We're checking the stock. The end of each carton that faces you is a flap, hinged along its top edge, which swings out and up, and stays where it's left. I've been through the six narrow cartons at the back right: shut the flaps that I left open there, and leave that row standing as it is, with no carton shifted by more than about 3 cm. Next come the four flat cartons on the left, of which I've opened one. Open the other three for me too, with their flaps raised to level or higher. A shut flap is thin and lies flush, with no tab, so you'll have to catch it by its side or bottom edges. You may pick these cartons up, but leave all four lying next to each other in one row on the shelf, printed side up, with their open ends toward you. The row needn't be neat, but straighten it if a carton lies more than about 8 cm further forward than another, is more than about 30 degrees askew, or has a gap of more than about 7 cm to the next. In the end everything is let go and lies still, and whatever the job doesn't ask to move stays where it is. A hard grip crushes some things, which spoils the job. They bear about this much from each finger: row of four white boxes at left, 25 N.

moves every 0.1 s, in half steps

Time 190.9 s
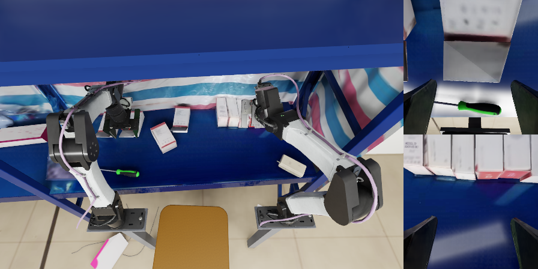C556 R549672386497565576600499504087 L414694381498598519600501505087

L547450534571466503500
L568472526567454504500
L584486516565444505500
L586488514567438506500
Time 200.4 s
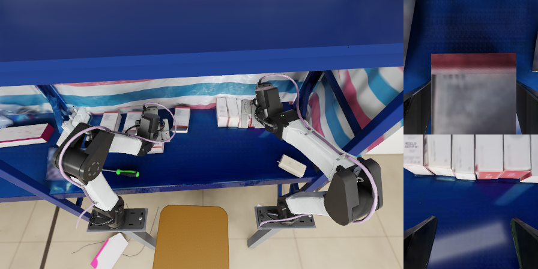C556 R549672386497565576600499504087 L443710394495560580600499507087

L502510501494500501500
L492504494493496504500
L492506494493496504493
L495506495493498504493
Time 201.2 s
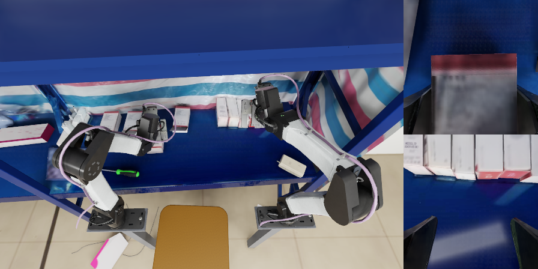C556 R549672386497565576600499504087 L442710394494560580600500508072

L501506496494500501493
L500506494494500501493
L514504523500510498493
L529504551505522495490
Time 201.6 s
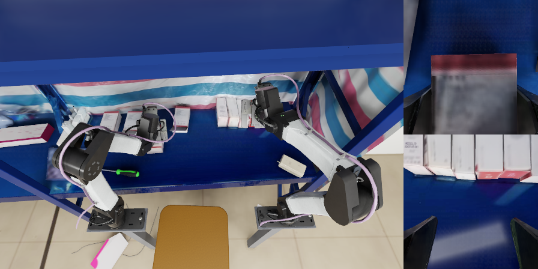C556 R549672386497565576600499504087 L442710394495560580600500507072

L525494568513520495490
L524484579521518495490
L511482559530508497490
L499480548537500499490
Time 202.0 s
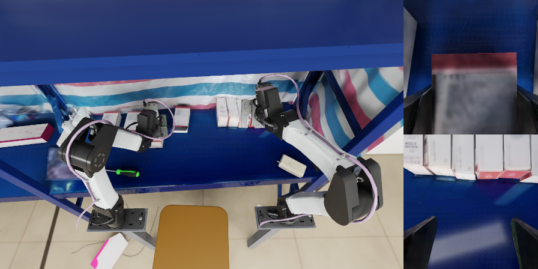C556 R549672386497565576600499504087 L442708403499552586600499502072

L501472539545498499490
L504464532551498500490
L507462527551500500490
L510462522551500500490
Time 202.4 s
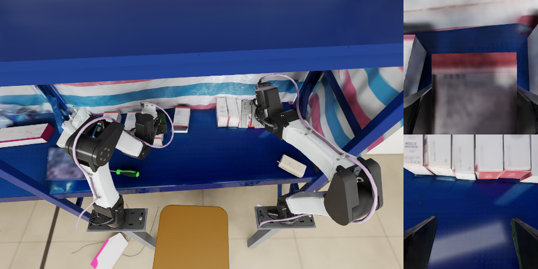C556 R549672386497565576600499504087 L441703408499529596600498502072

L508470515548502501490
L508476508544502502490
L514508505521504503490
L516538504501504504490
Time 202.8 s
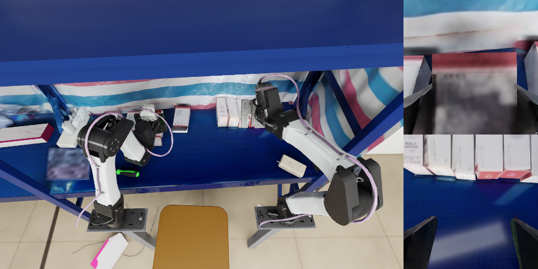C556 R549672386497565576600499504087 L441698410499510600600499502072

L517580492462506503490
L513618478428508501490
L512628472407506500490
L513634460395508499490
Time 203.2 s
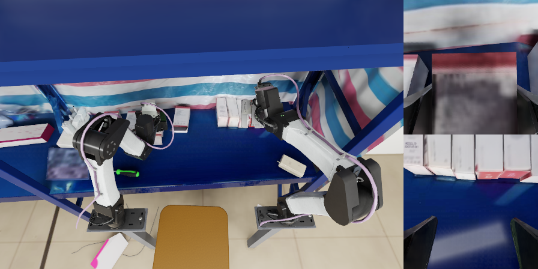C556 R549672386497565576600499504087 L441702413498525597600500502072

L513612468405508499490
L514586480419506495490
L514570474439506496516
L513556470458506496516
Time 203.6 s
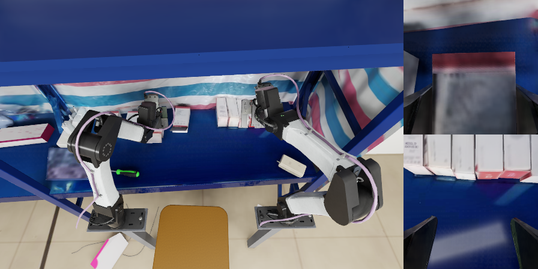C556 R549672386497565576600499504087 L441709413499552585600500501080

L514542472472504497513
L515534478478504495500
L515534478481504497500
L515532478483504496500
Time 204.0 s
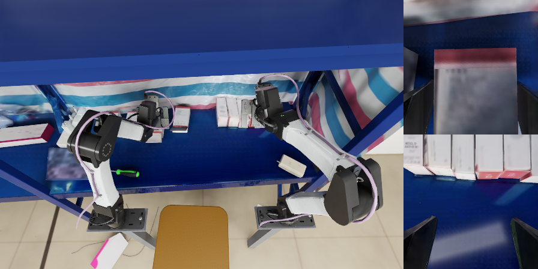C556 R549672386497565576600499504087 L441709413499555584600500502086

L512510464493500498500
L510488448502496500500
L508476426514496497500
L514462424525494494500
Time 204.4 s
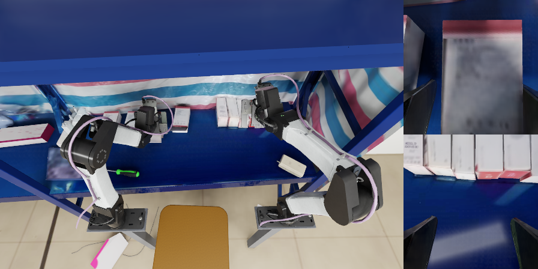C556 R549672386497565576600499504087 L440709403497554584600501503087

L519476417521496493500
L517490411515496492500
L513514410497498497500
L510532409483500498500
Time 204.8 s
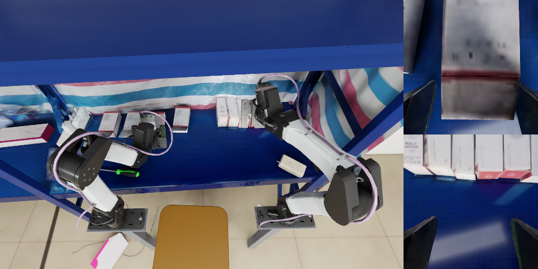C556 R549672386497565576600499504087 L440710388498552586600501502087

L508512459489500499500
L506498490496500501500
L505498503
L505498505
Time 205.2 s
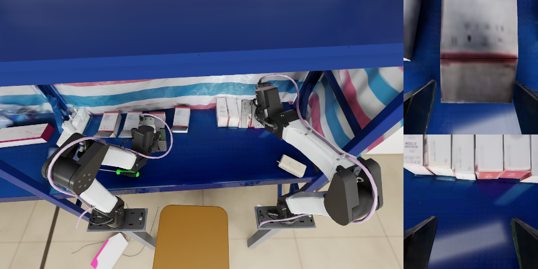C556 R549672386497565576600499504087 L440710385498553585600500502087

L507498504
L507498504
L507498504
L507498504
L507498502
L509498504
L505498505
L505498505
L505498505
L505498505
L505498505
L505498505500500500494
L505498503500500500494
L504500501500500500488
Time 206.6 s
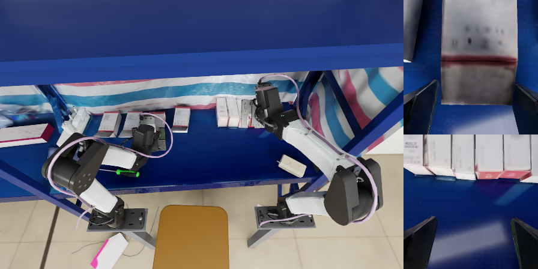C556 R549672386497565576600499504087 L440709385497553585600501503080

L504500501498500500488
L506500500500500500488
L506500500500500500488
L506500500500500500488
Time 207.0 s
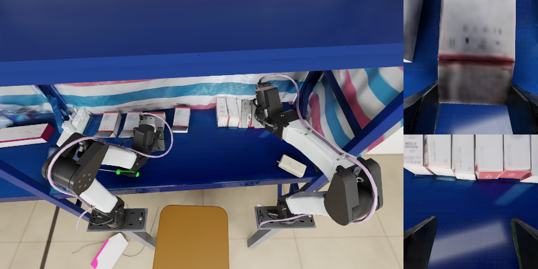C556 R549672386497565576600499504087 L440709385497553585600501503070

L506500500500500500488
L506500500500500500494
L506500500500500500494
L506518476473502498494
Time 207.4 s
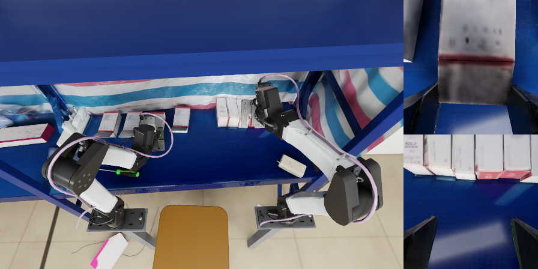C556 R549672386497565576600499504087 L440709385497553585600501503070

L506534451448506496504
L505530437435506497500
L503530427431506496500
L498532416421504497500
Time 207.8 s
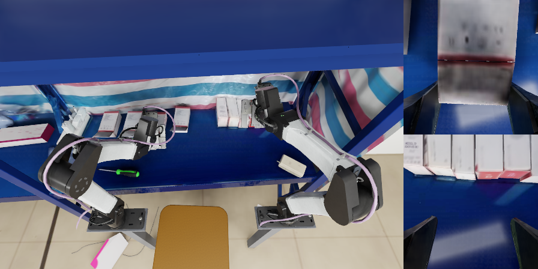C556 R549672386497565576600499504087 L442709383497569572600502502070

L491536407411500497500
L492526409408500496500
L493518415408498496500
L494508419408496496500
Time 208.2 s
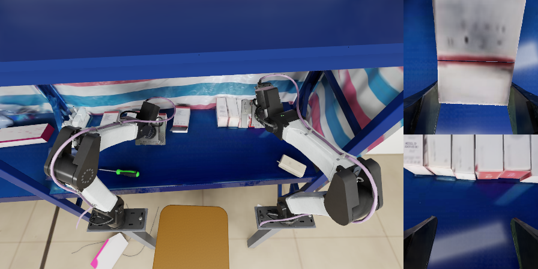C556 R549672386497565576600499504087 L442706379497589546600502501070

L497500420410496495500
L496492425410498495500
L496486427412500495500
L499486447422498495500
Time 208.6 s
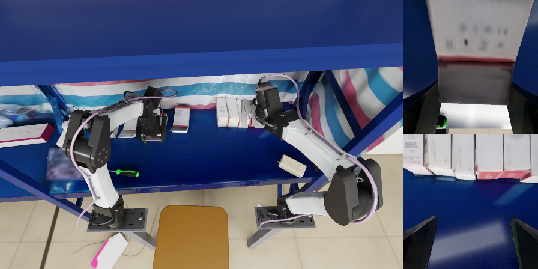C556 R549672386497565576600499504087 L443703378497599515600503502070

L500488465431498495500
L496496483462498495500
L489502499489498499500
L486504485495500497518
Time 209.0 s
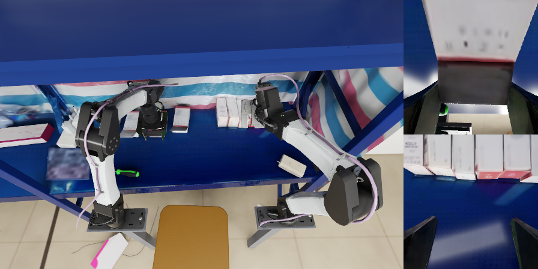C556 R549672386497565576600499504087 L444701381497600504600503502072

L487504483495500497518
L489504482493500498513
L491502480493498498500
L491502480493498498500
L491502480493498498500
L491502480493498498500
L497474497520498499500
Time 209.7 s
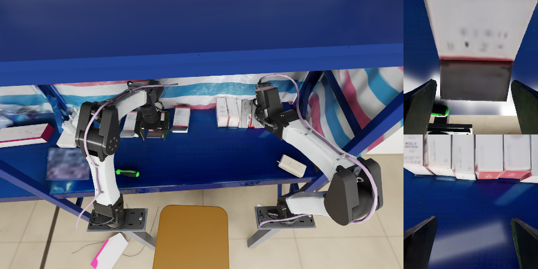C556 R549672386497565576600499504087 L443702381497600505600503502087

L502448516549496498500
L493418512556500501500
L486404512554502501500
L472390505533504502500
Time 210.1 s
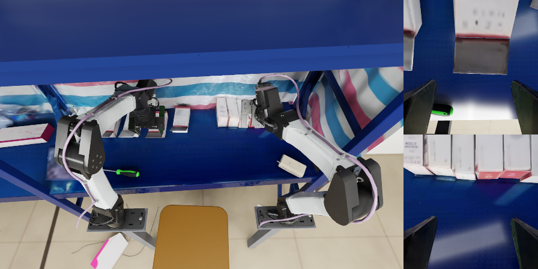C556 R549672386497565576600499504087 L441688382498595530600501503087

L457386494514506505500
L454386507502506501500
L451386520500506498500
L458404521501504496500
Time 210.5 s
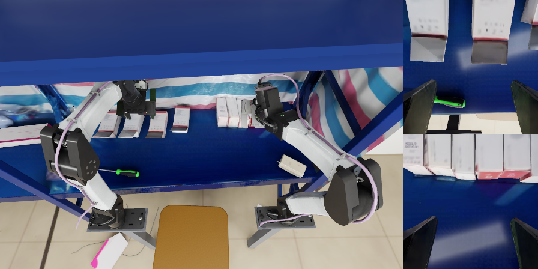C556 R549672386497565576600499504087 L435667387498591542600501502087

L469428518499506496500
L482464511495506495500
L490480511495504495500
L494492508493504496500
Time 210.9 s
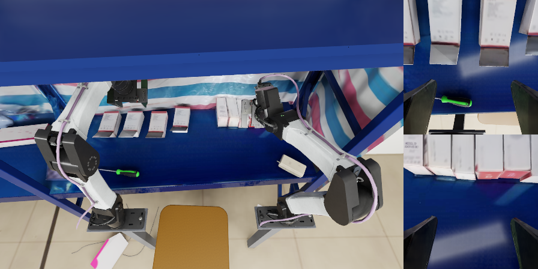C556 R549672386497565576600499504087 L431657391498588547600501502087

L498498509495504495500
L495500505498502499500
L490500502502500500500
L492502502
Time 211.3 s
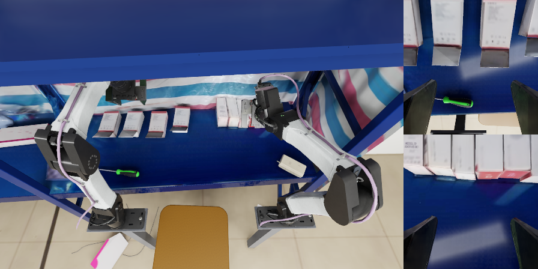C556 R549672386497565576600499504087 L430655392498588548600501502087

L492502502
L496502501
L496502501
L496502501
L496502501
L496502501
L496502501
hold
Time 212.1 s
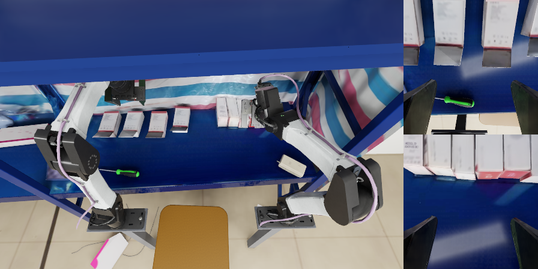C556 R549672386497565576600499504087 L429656392498588547600501503087

hold
L503498503
L504498501
hold
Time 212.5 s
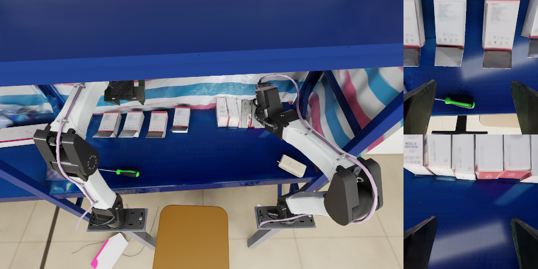C556 R549672386497565576600499504087 L429655392498588548600501502087

hold
hold
hold
hold
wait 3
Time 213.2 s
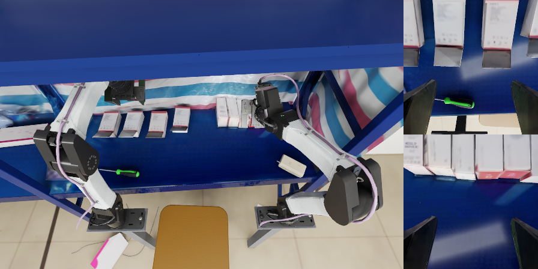C556 R549672386497565576600499504087 L429655392498588548600501502087

hold
hold
hold
hold
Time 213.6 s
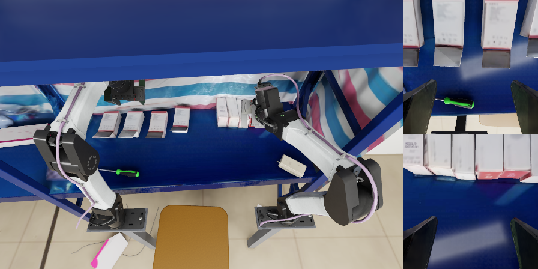C556 R549672386497565576600499504087 L429655392498588548600501502087

hold
hold
hold
hold
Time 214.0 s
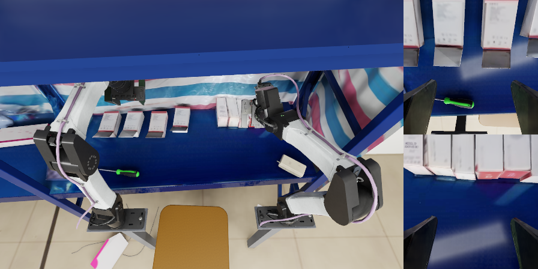C556 R549672386497565576600499504087 L429655392498588548600501502087

done
